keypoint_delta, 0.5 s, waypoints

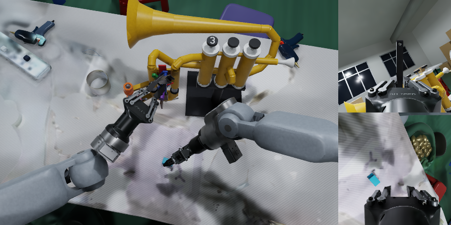R 1 921 246, -60 78 -17, -59 -58 -56, 37. L -14 648 391, 64 -25 73, 74 46 -49, 15. Camera 1046, 0 91 42, 100 0 0

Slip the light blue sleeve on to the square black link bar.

R464513499559516559574561514 L500500500489493507511507493
